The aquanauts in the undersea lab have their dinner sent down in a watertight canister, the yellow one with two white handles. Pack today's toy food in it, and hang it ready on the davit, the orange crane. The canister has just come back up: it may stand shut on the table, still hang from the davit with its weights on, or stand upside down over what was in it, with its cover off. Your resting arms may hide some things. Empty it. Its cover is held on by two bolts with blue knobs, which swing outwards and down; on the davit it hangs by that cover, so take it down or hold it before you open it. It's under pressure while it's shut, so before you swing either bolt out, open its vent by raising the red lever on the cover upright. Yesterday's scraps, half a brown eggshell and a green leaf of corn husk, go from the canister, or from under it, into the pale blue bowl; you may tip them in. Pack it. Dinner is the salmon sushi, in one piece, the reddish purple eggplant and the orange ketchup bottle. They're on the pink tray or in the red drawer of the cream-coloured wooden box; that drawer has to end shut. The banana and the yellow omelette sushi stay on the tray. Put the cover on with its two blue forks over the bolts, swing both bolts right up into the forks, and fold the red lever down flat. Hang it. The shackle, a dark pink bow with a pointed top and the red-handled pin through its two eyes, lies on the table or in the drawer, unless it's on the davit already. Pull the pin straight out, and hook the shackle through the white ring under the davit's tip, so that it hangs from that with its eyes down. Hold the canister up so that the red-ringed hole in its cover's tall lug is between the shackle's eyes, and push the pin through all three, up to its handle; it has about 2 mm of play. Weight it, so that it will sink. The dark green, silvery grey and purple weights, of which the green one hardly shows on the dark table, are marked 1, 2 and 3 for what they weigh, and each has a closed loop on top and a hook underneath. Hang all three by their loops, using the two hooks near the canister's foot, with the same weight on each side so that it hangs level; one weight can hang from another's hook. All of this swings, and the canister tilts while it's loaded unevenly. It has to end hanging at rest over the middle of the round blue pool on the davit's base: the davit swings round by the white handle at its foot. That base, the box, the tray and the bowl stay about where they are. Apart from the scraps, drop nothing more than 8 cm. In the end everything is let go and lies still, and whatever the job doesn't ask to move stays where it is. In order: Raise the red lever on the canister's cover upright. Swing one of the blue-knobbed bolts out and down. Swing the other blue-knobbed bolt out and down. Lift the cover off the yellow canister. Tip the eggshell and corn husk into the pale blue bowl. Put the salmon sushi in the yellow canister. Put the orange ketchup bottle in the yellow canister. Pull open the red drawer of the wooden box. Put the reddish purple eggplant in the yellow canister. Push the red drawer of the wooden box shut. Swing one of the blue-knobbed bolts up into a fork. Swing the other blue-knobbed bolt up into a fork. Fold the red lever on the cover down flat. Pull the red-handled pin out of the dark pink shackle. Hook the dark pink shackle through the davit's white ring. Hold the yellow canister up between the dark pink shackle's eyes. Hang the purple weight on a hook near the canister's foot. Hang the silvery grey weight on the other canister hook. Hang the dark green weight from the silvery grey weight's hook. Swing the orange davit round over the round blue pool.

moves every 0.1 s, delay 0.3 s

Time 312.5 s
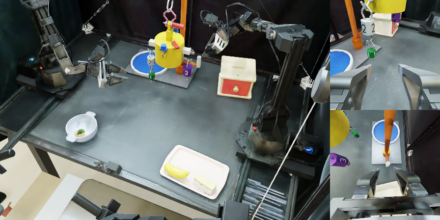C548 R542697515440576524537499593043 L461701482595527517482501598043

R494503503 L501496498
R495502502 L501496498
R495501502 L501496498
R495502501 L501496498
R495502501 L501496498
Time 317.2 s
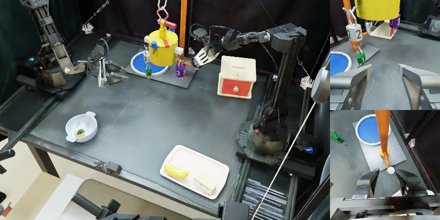C548 R532712515454576545571501570043 L461699481595525516482502598043

R489500493503509498500
R488499493503510498500
R486499493503513497500
R484499492502515497500
R482498495503516497500
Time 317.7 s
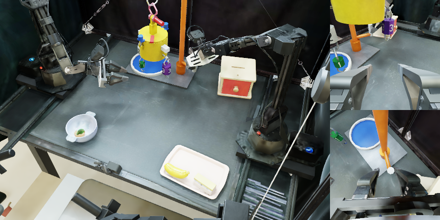C548 R528712512466577555587504549043 L461699481595525516482502598043

R480498497503516497500
R480498498502517498500
R479498499501518499500
R479498500501519499500
R480498500501519500500
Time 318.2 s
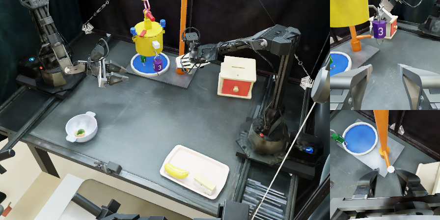C548 R524712509485577562598501521043 L461699481595525516482502598043

R480498501501518500500
R482498502500517500500
R483498502500517500500
R484498503500516501500
R485498504501515501500
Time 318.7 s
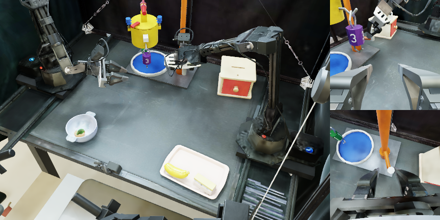C548 R518712508504577564600500494043 L461699481595525516482502598043

R486498504501514501500
R487498504501513501500
R489498504501511500500
R490498504501510501500
R491498504501508501500
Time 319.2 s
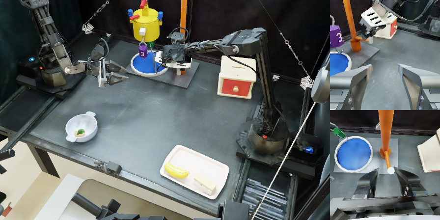C548 R512712510521577561594500467043 L461699481595525516482502598043

R491498503501507501500
R493498503501506501500
R493498503501505501500
R494498502501503500500
R494498502501502501500
